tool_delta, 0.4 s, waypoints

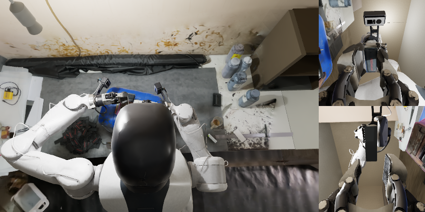R -111 964 328, -97 0 23, 0 100 0, 39. L -163 962 369, 98 -1 20, -1 -100 0, 20. Camera 1351, 1 95 31, 100 -1 0

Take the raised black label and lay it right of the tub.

R490497529499500501501 L500500500500500500488
